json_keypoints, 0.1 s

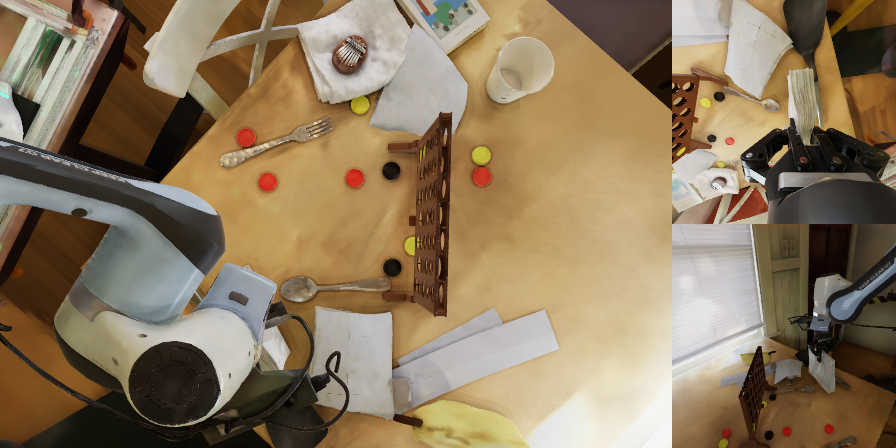R 558 -67 157, 1 2 -100, -67 -74 -2, 21. Camera 626 81 921, -2 4 -100, 91 42 0
{"arm": {"points": [557.2, -68.6, 276.7, 571.7, -51.8, 157.0, 544.4, -81.8, 156.4]}}

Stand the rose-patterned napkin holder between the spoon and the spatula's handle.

{"arm": {"points": [565.2, -78.5, 271.9, 571.3, -70.6, 151.9, 558.9, -86.5, 151.9]}}
